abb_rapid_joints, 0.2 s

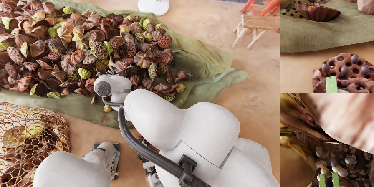R joints 70 46 -22 -93 -27 170 117, 520 323 115, 57 26 -78, -36 -77 -52, 10. L joints -22 -76 -122 -149 -33 117 -110, 69 53 48, 88 28 -38, 31 -95 0, 0. Camera 172 76 779, 32 0 -95, 0 -100 0
T_ROB_R: MoveAbsJ [69.7,46.4,-22.4,-93.4,-27.0,170.0,117.1], vmax, fine, tool0;
T_ROB_R: g_MoveTo 10.2;
T_ROB_L: MoveAbsJ [-22.3,-75.8,-121.8,-149.3,-32.7,117.4,-110.0], vmax, fine, tool0;
T_ROB_L: g_MoveTo 0.0;

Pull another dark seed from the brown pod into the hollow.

T_ROB_R: MoveAbsJ [68.7,47.8,-21.6,-91.6,-26.6,169.8,116.5], vmax, fine, tool0;
T_ROB_R: g_MoveTo 0.0;
T_ROB_L: MoveAbsJ [-21.5,-75.5,-122.5,-148.3,-33.8,117.9,-110.1], vmax, fine, tool0;
T_ROB_L: g_MoveTo 0.3;
